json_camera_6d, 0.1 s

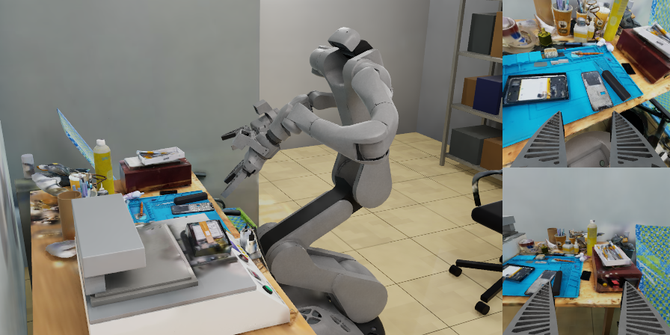R -88 -99 2128, -88 44 -18, -35 -32 88, 119. L -84 67 1865, -63 67 39, 5 -47 88, 85. Camera 814, 0 -94 -34
{"right": {"position": [-0.088, -0.099, 2.128], "rotation": [-0.332, -0.836, -0.437, -0.346, -0.323, 0.881], "gripper": 0.119}, "left": {"position": [-0.084, 0.067, 1.865], "rotation": [-0.775, -0.577, -0.258, 0.053, -0.466, 0.883], "gripper": 0.085}}

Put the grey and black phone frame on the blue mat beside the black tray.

{"right": {"position": [-0.088, -0.099, 2.128], "rotation": [-0.332, -0.836, -0.437, -0.346, -0.323, 0.881], "gripper": 0.119}, "left": {"position": [-0.139, 0.072, 1.860], "rotation": [-0.835, -0.506, -0.216, -0.006, -0.385, 0.923], "gripper": 0.086}}
